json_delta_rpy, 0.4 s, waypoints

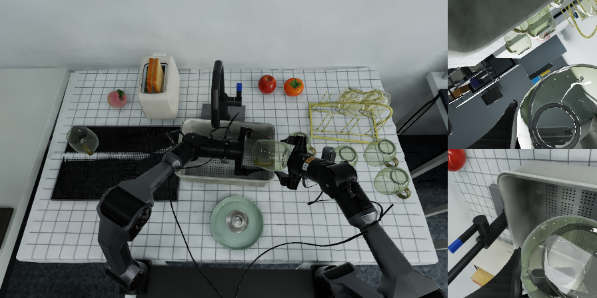R 316 -147 230, 54 36 -76, -84 13 -53, 85. L 339 -95 206, 4 -96 -27, 83 -12 54, 88. Camera 9 -1 937, 42 3 -91, 3 -100 -2

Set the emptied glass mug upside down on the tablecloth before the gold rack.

{"right": {"position": {"x": 0.7, "y": 0.2, "z": -0.2}, "rotation": {"roll": -0.1, "pitch": 0.0, "yaw": 0.1}, "grip": 0.45}, "left": {"position": {"x": 0.6, "y": 0.3, "z": -0.1}, "rotation": {"roll": 0.0, "pitch": 0.0, "yaw": 0.1}, "grip": 1.00}}
